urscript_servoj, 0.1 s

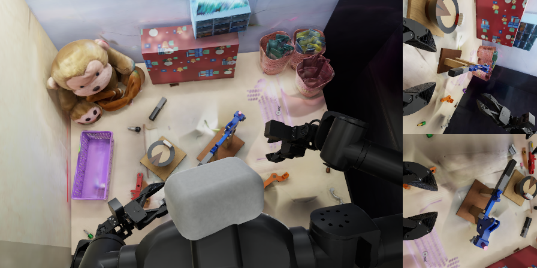R joints -50 -83 62 -141 -43 54 28, 337 -230 187, 20 35 -92, 95 -28 10, 41. L joints 46 25 2 -115 23 -5 -44, 245 120 122, 55 -80 -22, -75 -59 28, 59. Camera 6 15 1266, 35 -2 -93, -10 -99 -2
servoj([-0.8659, -1.4537, 1.0803, -2.4525, -0.7470, 0.9347, 0.4913]) # right
rq_move(141) # right
servoj([0.8019, 0.4433, 0.0426, -2.0116, 0.3937, -0.0836, -0.7706]) # left
rq_move(93) # left

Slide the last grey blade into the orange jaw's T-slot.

servoj([-0.8593, -1.4274, 1.0525, -2.4703, -0.9527, 1.1029, 0.2771]) # right
rq_move(140) # right
servoj([0.8433, 0.3970, 0.0446, -1.9422, 0.2584, -0.2850, -0.7324]) # left
rq_move(91) # left
